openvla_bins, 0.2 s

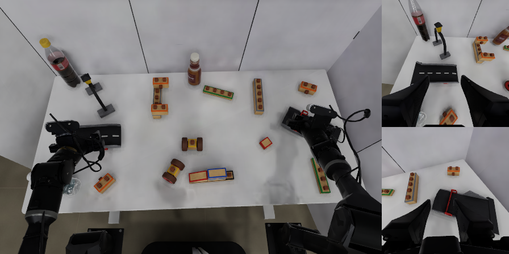R 399 -32 844, 13 -46 88, 97 25 -1, 51. L -324 27 730, -8 -36 93, 99 -9 5, 68. Camera 852, 0 -43 -90

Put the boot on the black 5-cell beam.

141 145 132 108 140 140 133 128 128 128 128 128 128 174
